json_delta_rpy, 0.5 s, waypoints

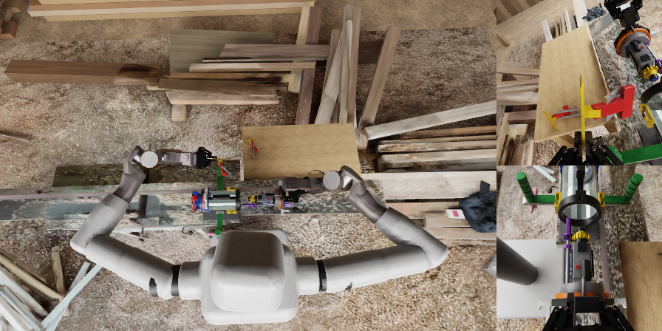R 296 -148 250, 0 64 -77, 100 0 0, 26. L 442 127 302, 10 -87 -48, -93 9 -36, 4. Camera 55 -8 1349, 32 0 -95, -3 -100 -1

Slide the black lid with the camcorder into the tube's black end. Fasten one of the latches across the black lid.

{"right": {"position": {"x": 1.3, "y": 108.5, "z": -3.1}, "rotation": {"roll": 0.5, "pitch": 0.0, "yaw": -0.5}, "grip": 0.00}, "left": {"position": {"x": -0.6, "y": -0.1, "z": 0.2}, "rotation": {"roll": -0.1, "pitch": -0.1, "yaw": -0.2}, "grip": 0.00}}
